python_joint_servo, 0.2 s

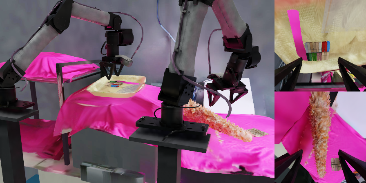R joints -31 104 58 -38 -21 -73, 305 -423 327, 27 26 -93, 68 -73 -1, 89. L joints -31 136 124 -78 0 58, 393 71 384, -1 0 -100, -100 -1 1, 88. Camera -684 -475 591, 90 36 -23, 37 -93 0
right.servo_j([-0.548, 1.813, 1.010, -0.665, -0.372, -1.278])
right.gripper.move(0.089)
left.servo_j([-0.546, 2.371, 2.156, -1.367, 0.001, 1.012])
left.gripper.move(0.088)

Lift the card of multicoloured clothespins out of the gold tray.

right.gripper.move(0.090)
left.servo_j([-0.544, 2.400, 2.152, -1.332, -0.004, 0.993])
left.gripper.move(0.089)
